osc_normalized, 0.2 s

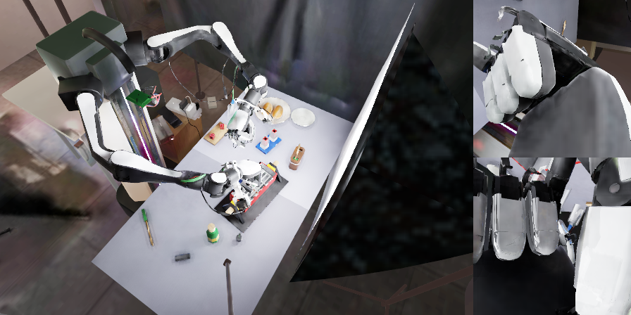R 545 -46 121, -23 5 -97, -20 -98 0, 17, tips 34 91 71, 35 47 75, 22 74 4, 40 70 -7, 51 71 -24. L 457 125 152, -6 2 -100, -20 -98 0, 27, tips 35 -95 82, 36 -41 84, 20 -70 21, 33 -71 6, 48 -69 -7. Camera 799 -554 1161, -28 49 -83, 87 50 0

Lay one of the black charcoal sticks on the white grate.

[0.002, -0.003, 0.000, 0.007, -0.007, 0.004, 1.00, 0.000, 0.000, 0.000, 0.000, 0.000, 0.000, 0.000, 0.000, 0.000, 0.000, 0.000, 0.000, 0.000, 0.000, 0.000, 0.000, 0.000, 0.000, 0.000, 0.000, 0.000, 0.34, 0.000, 0.000, 0.000, 0.000, 0.000, 0.000, 0.000, 0.000, 0.000, 0.000, 0.000, 0.000, 0.000, 0.000, 0.000]
